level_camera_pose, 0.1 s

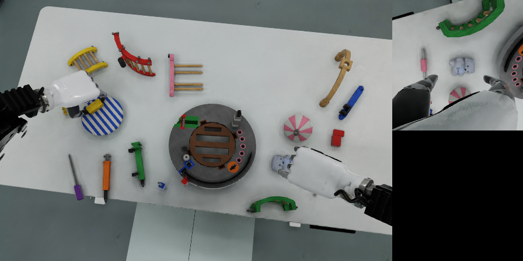R 229 693 99, 1 100 7, -94 -2 35, 68, tips -26 121 206, -29 199 210, -39 127 163, -60 130 156, -82 134 150. L -296 768 305, 12 98 -13, 75 0 67, 45, tips 28 107 189, 29 187 199, 37 127 148, 58 132 142, 80 136 135. Camera 773, -1 96 29, 100 1 0
R557673275501600507406498535068t500500500i500500500m500500500r500500500l500500500 L426692326512598487575500567045t500500500i500500500m500500500r500500500l500500500

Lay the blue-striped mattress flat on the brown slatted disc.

R557673275501600507406498535072t500501500i500499500 L449687327514598486585496553000
